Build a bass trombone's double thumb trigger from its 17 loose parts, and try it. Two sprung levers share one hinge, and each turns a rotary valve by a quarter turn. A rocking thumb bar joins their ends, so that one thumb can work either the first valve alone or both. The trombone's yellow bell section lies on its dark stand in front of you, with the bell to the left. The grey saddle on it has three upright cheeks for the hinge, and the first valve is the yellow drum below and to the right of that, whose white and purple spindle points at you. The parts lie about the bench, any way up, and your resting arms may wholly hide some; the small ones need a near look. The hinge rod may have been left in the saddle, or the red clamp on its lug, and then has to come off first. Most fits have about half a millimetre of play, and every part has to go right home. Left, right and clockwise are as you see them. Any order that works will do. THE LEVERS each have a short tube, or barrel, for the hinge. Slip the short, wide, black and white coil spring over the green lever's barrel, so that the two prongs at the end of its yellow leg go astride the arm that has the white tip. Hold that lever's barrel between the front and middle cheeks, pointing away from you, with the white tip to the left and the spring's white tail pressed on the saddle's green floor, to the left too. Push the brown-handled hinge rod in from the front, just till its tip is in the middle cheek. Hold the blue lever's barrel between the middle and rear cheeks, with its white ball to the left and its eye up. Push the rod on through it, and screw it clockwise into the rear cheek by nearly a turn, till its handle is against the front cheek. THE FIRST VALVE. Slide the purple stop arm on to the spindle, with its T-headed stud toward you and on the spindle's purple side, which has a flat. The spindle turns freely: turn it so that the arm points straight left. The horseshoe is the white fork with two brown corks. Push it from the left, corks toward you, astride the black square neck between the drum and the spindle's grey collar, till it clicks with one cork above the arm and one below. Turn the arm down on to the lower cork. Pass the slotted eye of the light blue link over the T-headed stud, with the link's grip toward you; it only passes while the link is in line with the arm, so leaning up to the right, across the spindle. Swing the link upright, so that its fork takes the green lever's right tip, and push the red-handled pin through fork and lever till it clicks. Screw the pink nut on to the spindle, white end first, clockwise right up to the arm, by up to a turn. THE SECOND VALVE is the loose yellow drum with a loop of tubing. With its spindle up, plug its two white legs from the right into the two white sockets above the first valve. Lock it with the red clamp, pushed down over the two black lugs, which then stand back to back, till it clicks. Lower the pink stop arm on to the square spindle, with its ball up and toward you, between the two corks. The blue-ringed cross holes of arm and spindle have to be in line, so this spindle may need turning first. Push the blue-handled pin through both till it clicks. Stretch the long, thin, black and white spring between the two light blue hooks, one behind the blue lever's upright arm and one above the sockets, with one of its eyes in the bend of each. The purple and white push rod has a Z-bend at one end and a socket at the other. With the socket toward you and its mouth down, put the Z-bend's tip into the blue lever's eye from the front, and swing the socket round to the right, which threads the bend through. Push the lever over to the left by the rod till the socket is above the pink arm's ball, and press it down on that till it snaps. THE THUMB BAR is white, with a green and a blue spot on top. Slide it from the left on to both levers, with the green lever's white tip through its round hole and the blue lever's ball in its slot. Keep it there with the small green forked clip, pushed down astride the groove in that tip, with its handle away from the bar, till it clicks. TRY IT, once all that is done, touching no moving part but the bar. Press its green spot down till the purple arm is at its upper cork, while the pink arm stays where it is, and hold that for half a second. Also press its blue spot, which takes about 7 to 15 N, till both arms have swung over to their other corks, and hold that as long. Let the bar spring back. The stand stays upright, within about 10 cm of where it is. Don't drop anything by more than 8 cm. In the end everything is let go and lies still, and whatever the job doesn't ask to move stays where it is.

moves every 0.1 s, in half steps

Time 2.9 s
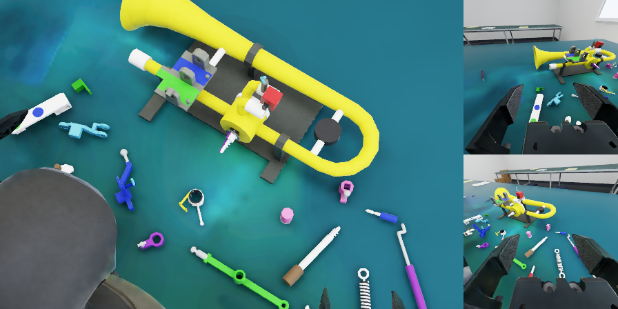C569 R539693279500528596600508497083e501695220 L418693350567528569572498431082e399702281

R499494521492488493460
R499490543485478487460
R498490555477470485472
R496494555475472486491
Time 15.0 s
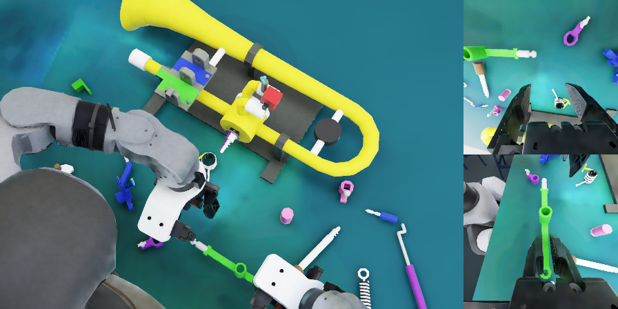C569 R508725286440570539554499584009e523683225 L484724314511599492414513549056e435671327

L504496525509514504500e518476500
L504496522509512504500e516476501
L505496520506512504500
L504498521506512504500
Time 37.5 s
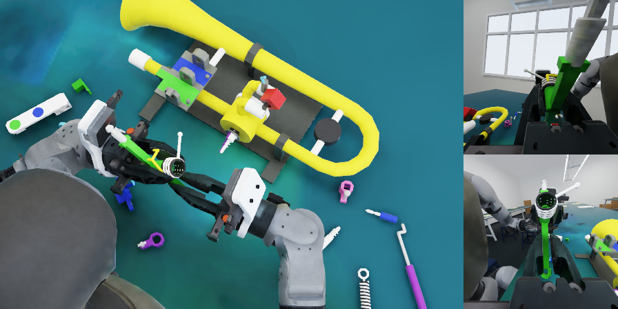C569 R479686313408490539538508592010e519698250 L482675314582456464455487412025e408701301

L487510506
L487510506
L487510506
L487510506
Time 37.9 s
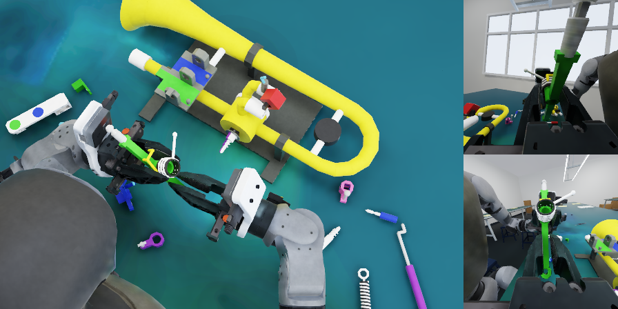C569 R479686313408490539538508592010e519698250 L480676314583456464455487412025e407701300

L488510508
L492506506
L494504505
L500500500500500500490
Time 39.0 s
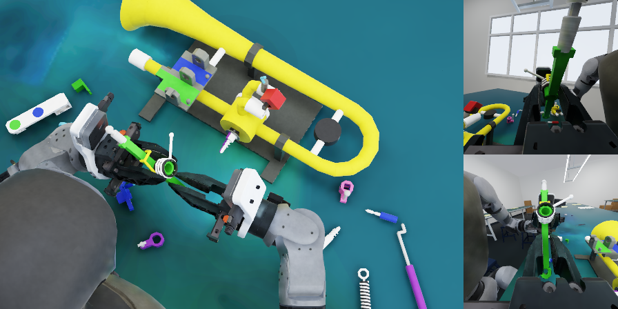C569 R479686313408489538538507592010e519698250 L479677314583456467457487410025e406701299

L495506503501500502490
L493508504
L495506503
L496504502
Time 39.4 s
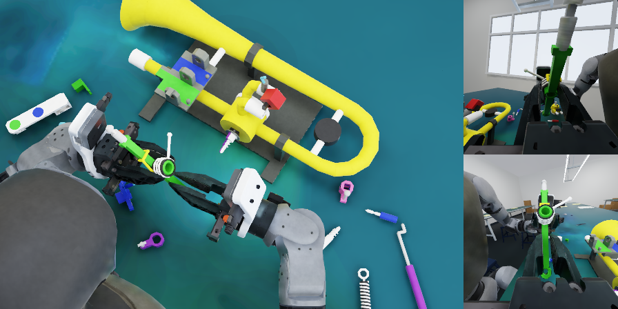C569 R479686313408489539538508592010e519698250 L479677315584456467457487411025e405701299

hold
hold
L498502501501500502514
L498502501501500502510
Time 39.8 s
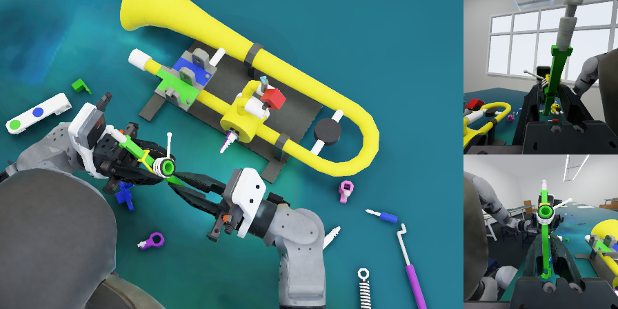C569 R479686313408490539538508592010e519698250 L479678315584457467458487410031e405701299

L498500501500500500506
hold
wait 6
L485510505
L468518512
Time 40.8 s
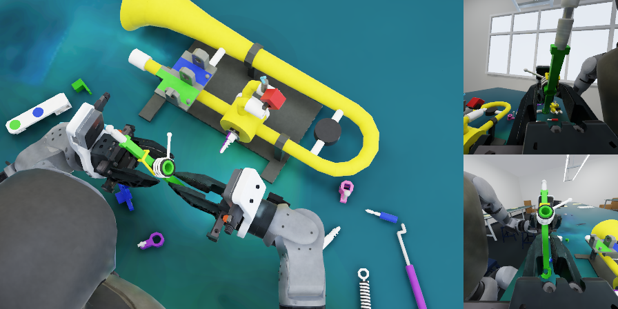C569 R479686313408489539538508592010e519698250 L477679315584457467457486411034e404701298

L458522519
L454520521
L448520526504490512500
L444518530505482520500
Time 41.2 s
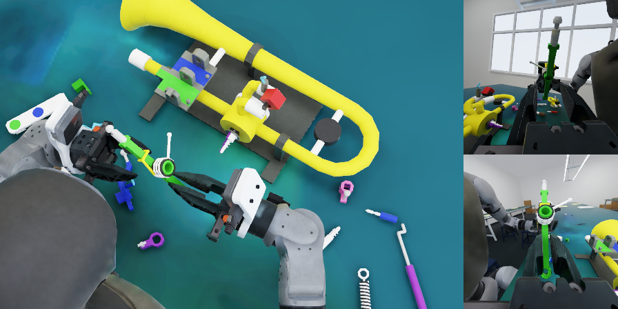C569 R479686313408489539538508592010e519698250 L470683318585458468459485410034e401699297

L462508521505486515500
L470502520507486514500
L470502520507484519500
L467506523506484521500
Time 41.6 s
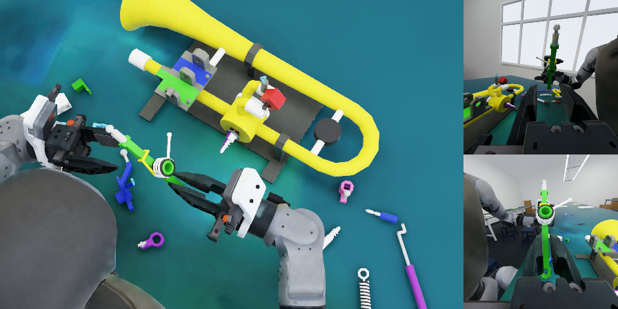C569 R479686313408489539538508592010e519698250 L462685322593472477471483406034e394694294

L480498514506490513500
L482500513504490509500
L484502513503490510500
L482502513504490512500
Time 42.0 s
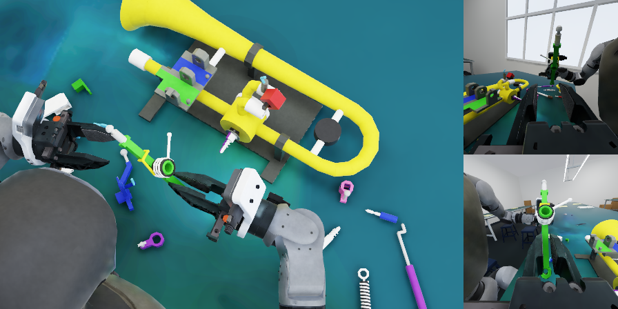C569 R479686313408489539538508592010e519698250 L459686325596479482478483404034e390691293

L484500513505492511500
L484500513504492509500
L486502512503492510500
L486502512503492510500
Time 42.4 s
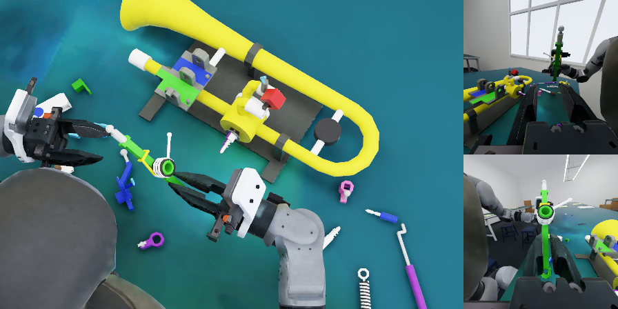C569 R479686313408489539538508592010e519698250 L456687326598485485483484403034e388688292

L489500510504494507500
L495498507
L497498504
hold
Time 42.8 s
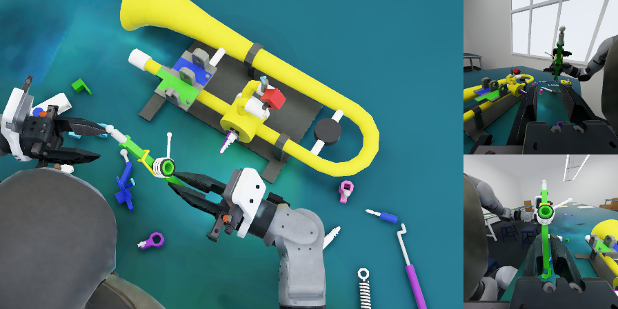C569 R479686313408489539538508592010e519698250 L455686327598486487485484402034e388687292

hold
L497500504
hold
hold
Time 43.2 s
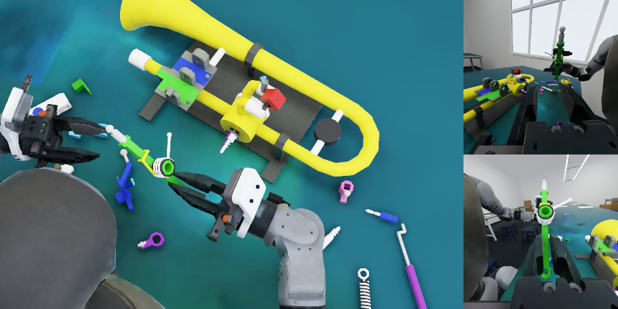C569 R479686313408489539538508592010e520698250 L455686327598487487485485402034e387687292

hold
R504502496484498504491 L504508498510492511500
R508502489468498507491 L507516496521484519500
R511502486458496510491 L510518493530480525500
R510502484456496511491 L511514495533478526500
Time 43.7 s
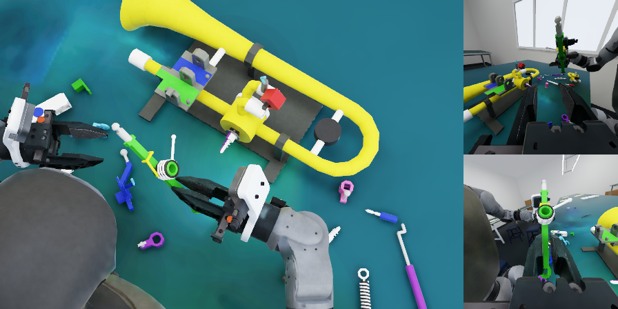C569 R480687312408493539536523590010e522696249 L456689326600497494494491401034e386685289

R511504486453498510491 L513514494533478526500
R511502486453498510491 L513514494535478525500
R511500486454496512491 L511514495535478525500
R511500486456496511491 L511514495536480527500
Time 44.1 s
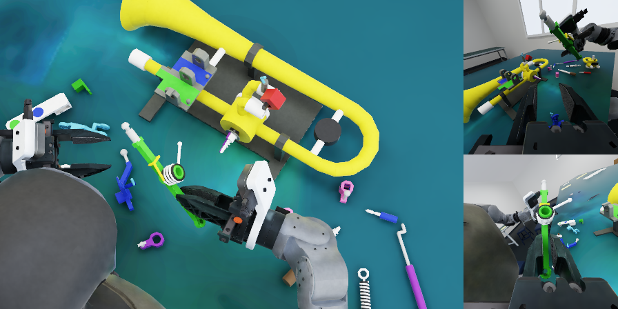C569 R481688309407499538532552579010e526692248 L457693325598515512510512401034e383681284

R513502487454498512491 L511512499538482526500
R515504486453498510491 L508514503538484526500
R511500490470500508491 L504512507540486522500
R507498496487500504491 L503512510540488522500
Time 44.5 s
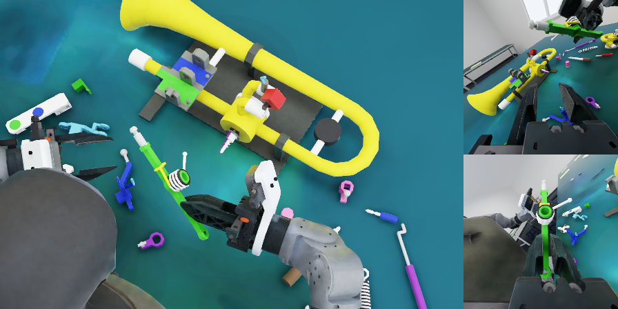C569 R483689306407503536528569566010e528690248 L459695326593525526516536408034e382679282

R505496502 L501508515542492521500
R506498504 L500508518541494520500
R506498504 L498508519543498519500
R505498502 L500506518544500516500
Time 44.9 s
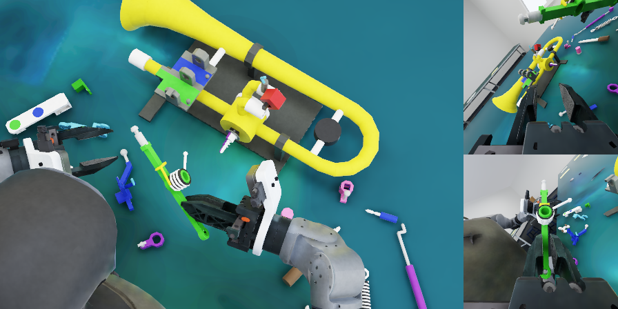C569 R483688307407503536528570566010e528690248 L458696330589528536513560421034e382680282

R504498503 L499504516547504512500
L500504513546504511500
L500504509545506509500
L500502504546510506500
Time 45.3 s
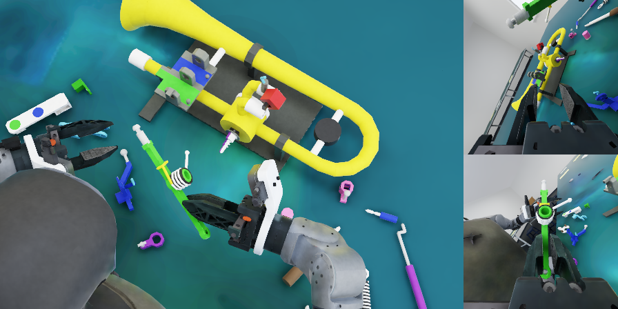C569 R483688307407503536528570566010e528690248 L458696332589522541507581441034e383681283

L501500502544512503500
L500500500543514501500
L501500497543516501500
L503502496543516501500
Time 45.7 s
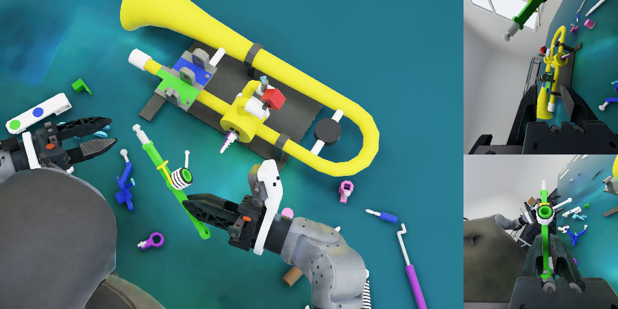C569 R483688307407503536528570566010e528690248 L458695333592512538502594465034e384684284

L504502494543518501500
L504502491542518499500
L504502487542518499500
L504500487539518498500
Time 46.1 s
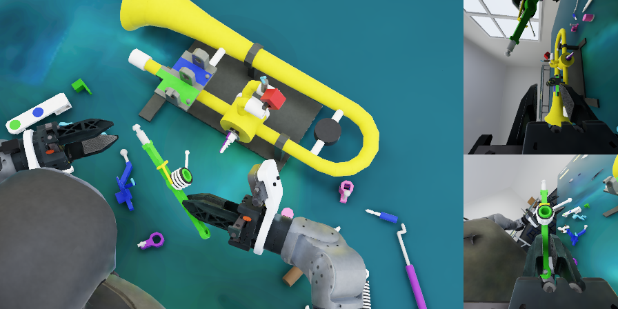C569 R483688307407503536528570566010e528690248 L459694332595502530501600492034e386686286

L505498484540518500500
L505496484541518497500
L508496480541520497500e518524509
L508496480541520497500
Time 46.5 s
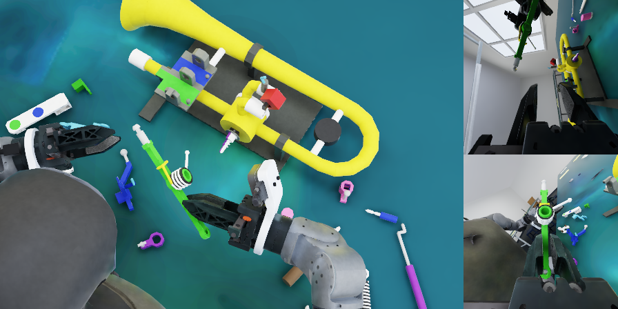C569 R483688307407503536528570566010e528690248 L460692329598493518504598517034e388689288

L508496480541520497500
L508496480540520500500
L510494479539520498500
L510492479539520498500
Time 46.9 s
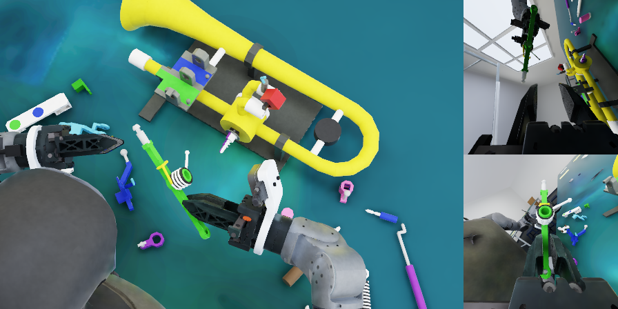C569 R483688307407503536528570566010e528690248 L461691326599489504509591541034e390691292

L513480482538526499500
L517470485536530500500
L518470487530530501500
L514476488521526503500
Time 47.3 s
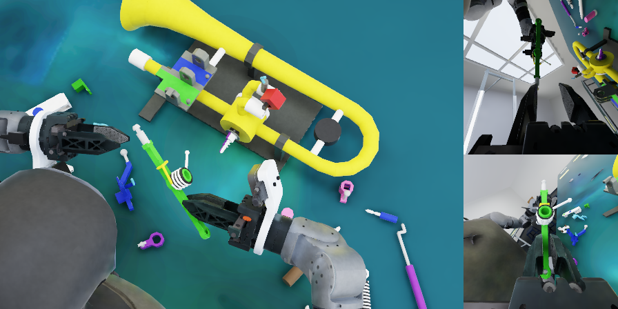C569 R483688307407503536528570566010e528690248 L464685324598489484518580558034e392689299

L511482490517522503500
L506490495508514503500
L504494496507510501500
L505490497507510501500
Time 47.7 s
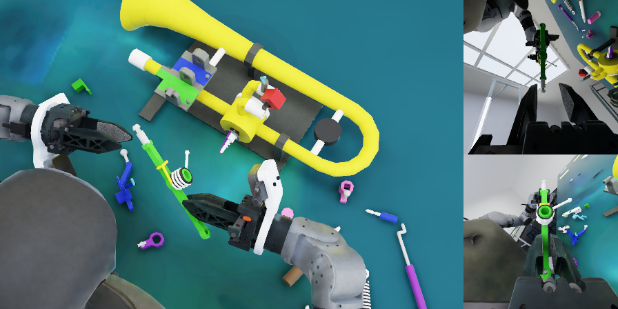C569 R483688307407503536528570566010e528690248 L465682323596491475523575561034e393687303

L507488496510512502500
L505490497508510503500
L505492497508510503500
L506492499507510501500
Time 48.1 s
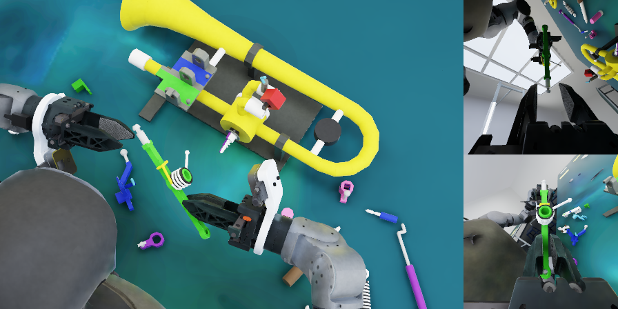C569 R483688307407503536528570566010e528690248 L466680322595493468527572564034e394685306

L506492499507508501500
L504498500
hold
hold
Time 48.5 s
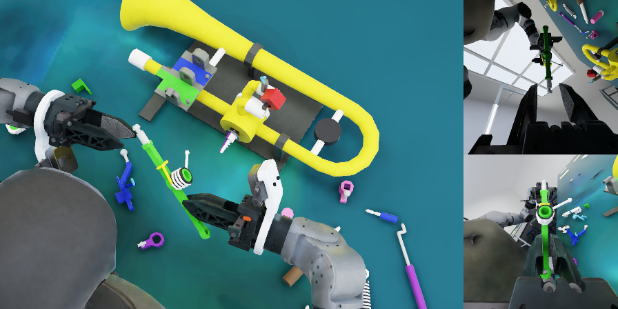C569 R483688307407503536528570566010e528690248 L466680322594494466528571565034e395685308

hold
hold
hold
hold
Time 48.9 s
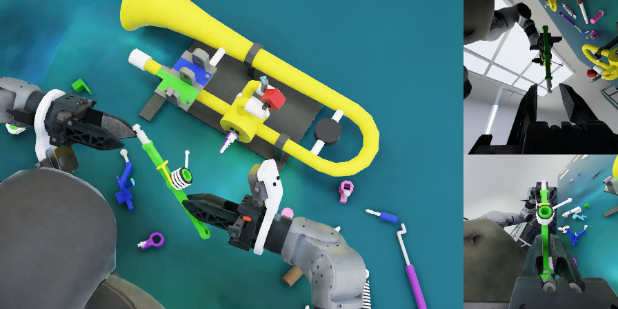C569 R483688307407503536528570566010e528690248 L466680322594495466528570565034e395685308

hold
L514498497500500500494
L527498496498500501494
L532498493
L528498493
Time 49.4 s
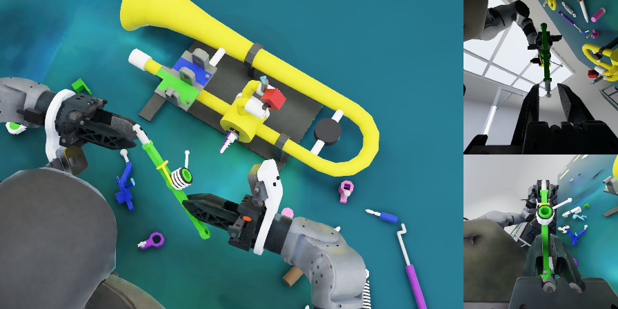C569 R483688307407503536528570566010e528690248 L470680322594496466527571565029e397686310

L520500495
L516498492
L516498492
L516496492
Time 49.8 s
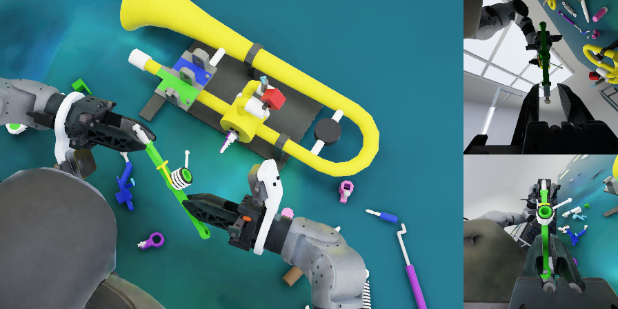C569 R483688307407503536528570566010e528690248 L473680322594496466527571565029e399687311

L516496492
L516496492
L512494492
L506494495
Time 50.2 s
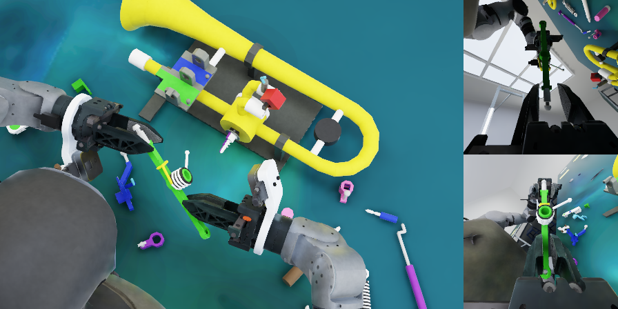C569 R483688307407503536528570566010e528690248 L475680321594496466526571565029e400688311

L503496496499500498472
L503496496499500498472
L502498499499498498486
L502498499499500498487
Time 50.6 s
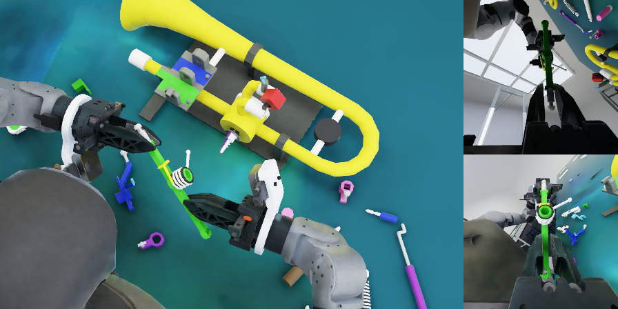C569 R484689307407504537529570565010e528690248 L475679320594496466527571565015e400688311

L502498499499500498487
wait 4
R499500498501500502514
R499500498500500500510
R499500498500500500506
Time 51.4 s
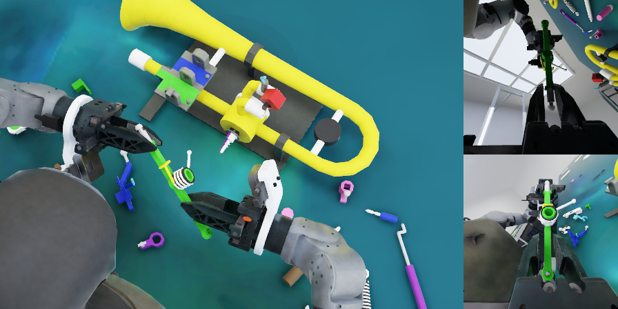C569 R483688307407502536527570566019e528690248 L476680320594495466527571565015e401688311

R501504502
R501504502
R501504502
hold
hold
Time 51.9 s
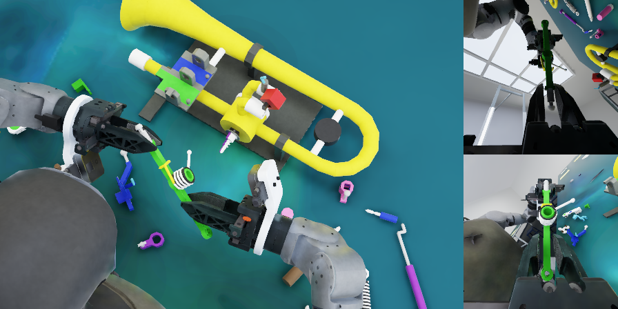C569 R483688307407503536528570566019e528690248 L476679320594495466527571565015e401688311

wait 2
R509500496
R517500494
R521500492
R517500498
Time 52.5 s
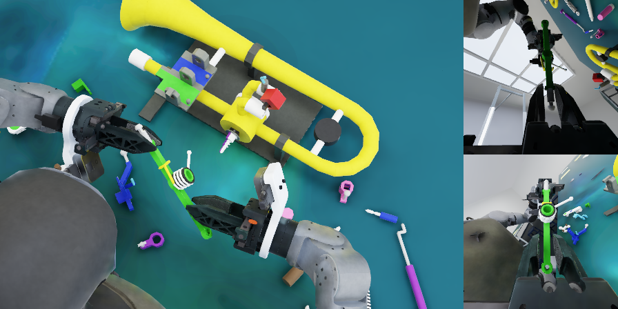C569 R485688306407502536526571565019e529689247 L476679320594495466527571564015e401688311

R514502497
R514502497
R516502496
R517502498
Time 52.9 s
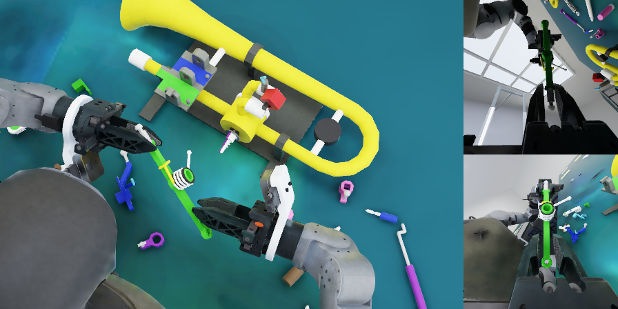C569 R487688305407502536526571565019e529688246 L476679320594495466527571564015e401688311

R517502498
R514502497
R509502500
R505502502
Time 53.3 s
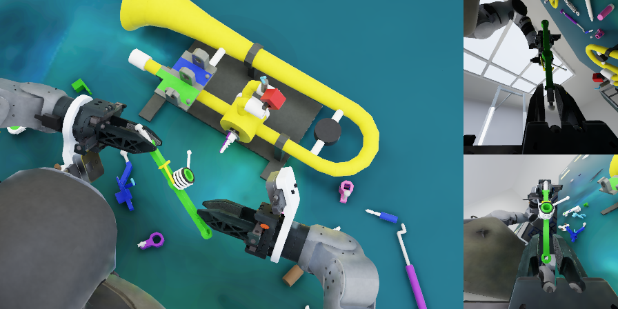C569 R489688304407502536526571565019e529687246 L476679320594495466527571564015e401688311

R505502502
R503500501
R503500501
R503500501
hold
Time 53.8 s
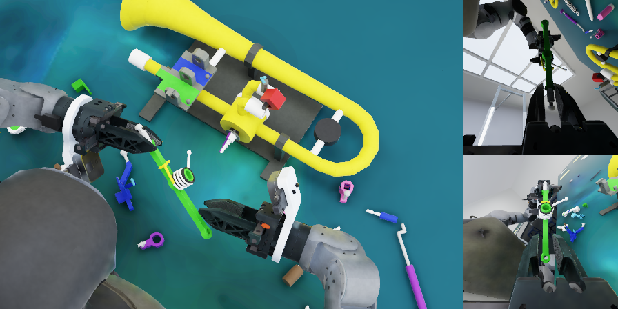C569 R489688305407502536527571565019e529687246 L476679320594495466527571564015e401688311

hold
hold
hold
R505504515507498487529 L471502510490492503490
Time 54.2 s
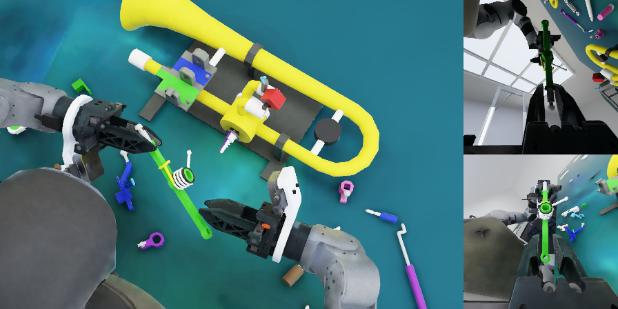C569 R489688305407503536528570566025e530687246 L475679321594495466527572564015e400687310

R512506528513496476529 L443502520479484506490
R512508528511496477517 L443500520479484506490
R513512531511496472500 L450496525476484505490
R517512538514496466500 L450500539470480506490
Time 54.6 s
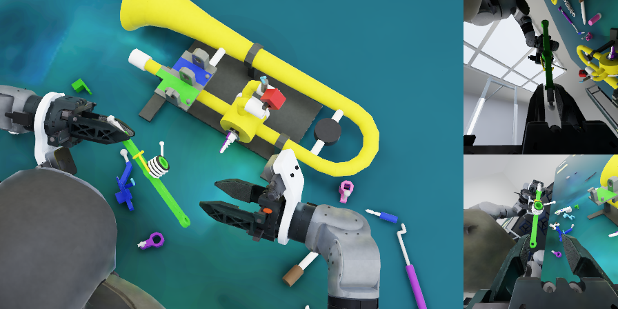C569 R491688310407515534536558573047e532684252 L465680325597496477517581556015e394684306

R520514544518494460500 L454508552465474511490
R521518541516494461500 L463508561465472511490
R521520534516490461500 L478510567465472511490
R521520529519488462500 L488514573463472512490
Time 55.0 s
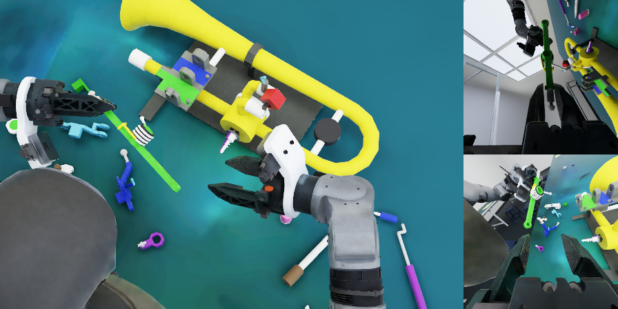C569 R494690316411531532543541580047e533680259 L460681335600499493504590543015e391680306

R521522525519488462500 L501518578462472510490
R520520521518486464500 L509520580463472512490
R516514514512490474500 L508518556473480509490
R515514513513490476500 L518518554477482507490
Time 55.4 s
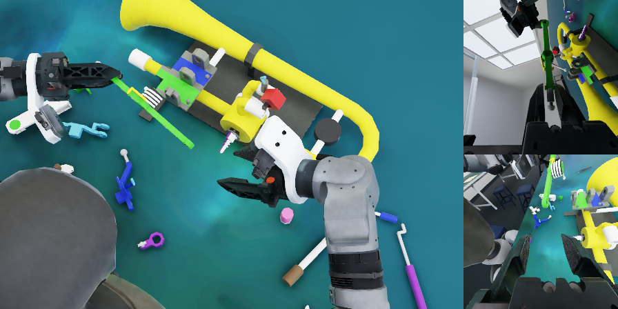C569 R497693320416547528542522588047e534677263 L462683349599506509492597524015e395678312

R516514510514490475500 L530518559477482507490
R514510511514490475500 L530512559479484504490
R516512510515486472500 L527524554480484505490
R519514511515482468500 L526532552481484507490
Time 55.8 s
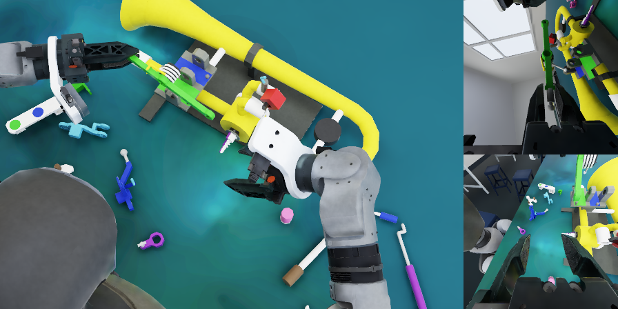C569 R499695321422557526537509592047e534675264 L467685359598511518487598513015e400679316

R523520506518478464500 L520544535487490504490
R524522504518476464500e504476504 L506556517493494504490
R524522499518474464500e507474501 L500546504
R521522496516474465500 L500524500
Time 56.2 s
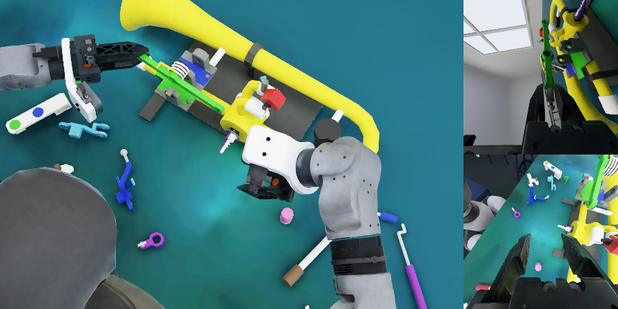C569 R503699320432570521522493597047e535672265 L469692362597513522485599508015e404681318

R519526493514472466500 L502508499
R522524491516472465500 L503502496
R525524487514470466500 L503502496
R526524485514468466500 L504502496
